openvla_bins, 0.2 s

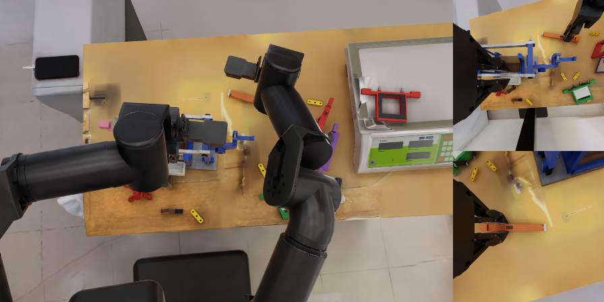R 121 -138 1152, 2 21 98, 31 -93 20, 20. L -128 -2 956, -1 21 98, -7 98 -21, 20. Camera 1113, 0 -21 -98

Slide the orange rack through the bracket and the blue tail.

128 128 128 128 128 128 0 128 128 128 128 128 128 52
